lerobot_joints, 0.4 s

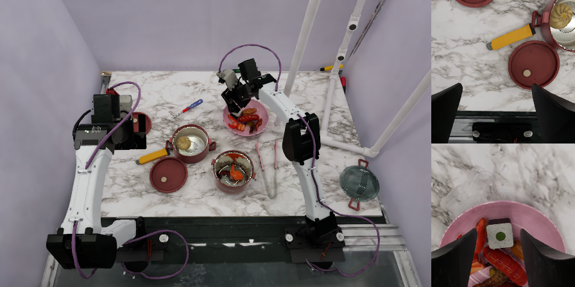R joints 22 142 131 -46 -18 -27, 527 -47 66, 36 48 -80, 82 -58 2, 56. L joints -1 67 73 -62 -1 0, 259 310 225, 57 1 -82, 2 -100 0, 86. Camera -169 51 972, 49 -2 -87, -1 -100 1
{"right_j1.pos": 21.6, "right_j2.pos": 141.9, "right_j3.pos": 130.6, "right_j4.pos": -45.6, "right_j5.pos": -17.7, "right_j6.pos": -27.4, "right_grip.pos": 65, "left_j1.pos": -0.6, "left_j2.pos": 66.5, "left_j3.pos": 72.6, "left_j4.pos": -61.8, "left_j5.pos": -1.2, "left_j6.pos": -0.1, "left_grip.pos": 100}

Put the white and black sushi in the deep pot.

{"right_j1.pos": 21.4, "right_j2.pos": 144.5, "right_j3.pos": 129.8, "right_j4.pos": -44.0, "right_j5.pos": -18.2, "right_j6.pos": -26.3, "right_grip.pos": 64, "left_j1.pos": -0.6, "left_j2.pos": 66.5, "left_j3.pos": 72.6, "left_j4.pos": -61.8, "left_j5.pos": -1.2, "left_j6.pos": -0.1, "left_grip.pos": 100}
